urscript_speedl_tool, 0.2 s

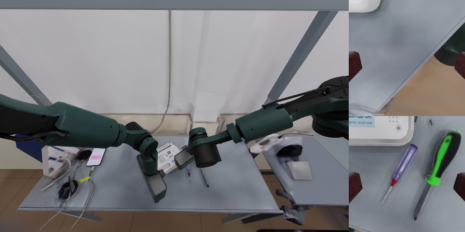R 77 555 266, 2 98 17, 84 -12 54, 86. L -92 552 154, -9 99 -6, 55 1 -84, 86. Base. Head 0 44. Camera 649, 0 69 72, 100 0 0

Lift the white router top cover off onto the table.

speedl(in_tool([0.000, 0.000, 0.000, 0.00, 0.00, 0.00]), a=5) # right
rq_move(0) # right
speedl(in_tool([0.000, 0.000, 0.000, 0.00, 0.00, 0.00]), a=5) # left
rq_move(0) # left
set_base([0.049, 0.014, 0.00])
set_head([0.00, 0.00])
